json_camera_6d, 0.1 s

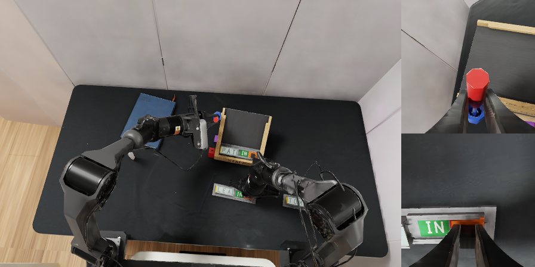R 172 215 988, -2 49 87, 97 22 -10, 13. L 43 -48 918, 85 -16 51, 8 98 17, 14. Camera 1012, 1 -41 -91
{"right": {"position": [0.172, 0.215, 0.988], "rotation": [0.240, -0.841, 0.485, 0.970, 0.219, -0.101], "gripper": 0.013}, "left": {"position": [0.043, -0.048, 0.918], "rotation": [0.527, 0.098, -0.844, 0.082, 0.983, 0.166], "gripper": 0.014}}

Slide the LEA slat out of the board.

{"right": {"position": [0.172, 0.216, 0.989], "rotation": [0.239, -0.840, 0.487, 0.971, 0.217, -0.102], "gripper": 0.000}, "left": {"position": [0.040, -0.048, 0.922], "rotation": [0.544, 0.089, -0.835, 0.086, 0.983, 0.161], "gripper": 0.000}}
